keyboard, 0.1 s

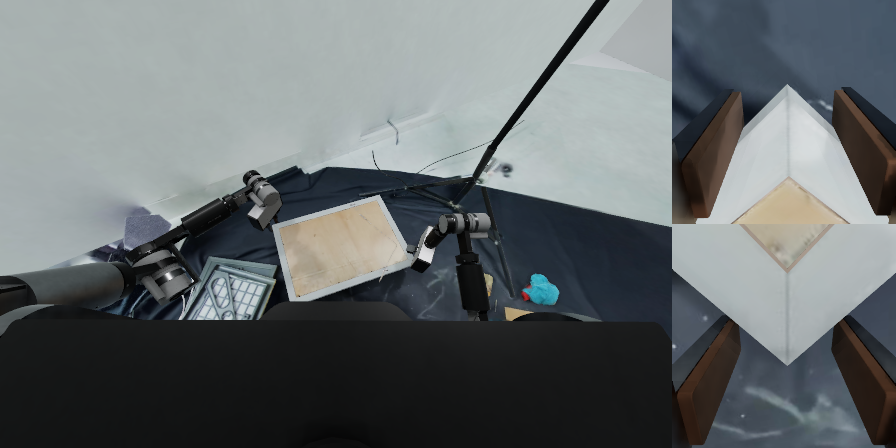R 309 837 322, 0 100 0, 45 0 90, 38. L -261 838 483, -1 100 0, 44 0 90, 37. Base. Camera 929, 0 86 51, 100 0 0

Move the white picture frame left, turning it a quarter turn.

R> x4 L> x5 B 2 -1 0.6
